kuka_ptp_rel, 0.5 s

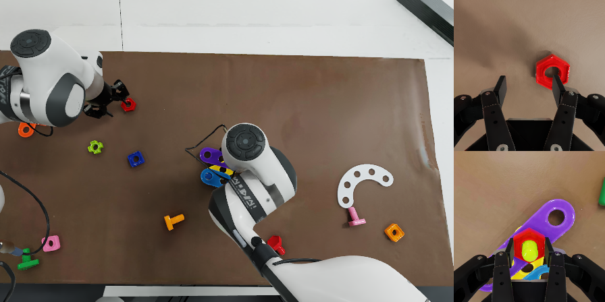R joints 37 26 -4 -101 1 126 95, 534 -37 39, 1 -3 -100, -87 -50 1, 44. L joints 3 37 -13 -83 9 119 -52, 715 365 40, 0 0 -100, 68 -74 0, 59. Camera 459 14 760, 15 -2 -99, 0 -100 2

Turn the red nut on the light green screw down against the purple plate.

R: PTP_REL {A1 6.17, A2 0.04, A3 -6.81, A4 -0.80, A5 4.02, A6 0.95, A7 41.93}
R: GRIP(4.0)
L: GRIP(59.3)
